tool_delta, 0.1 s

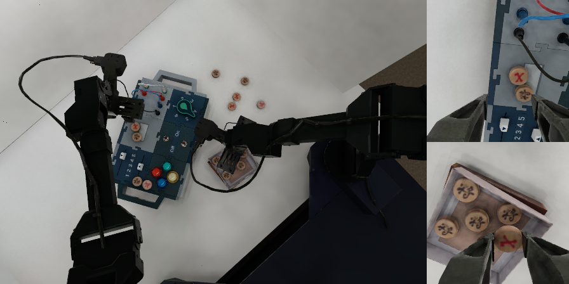R 61 829 114, 0 100 0, 43 0 90, 24. L -239 740 191, 0 100 -1, 99 -1 -16, 41. Camera 904, 0 99 17, 100 0 0

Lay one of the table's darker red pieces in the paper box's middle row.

R499500502499499500494 L500500500500500500501
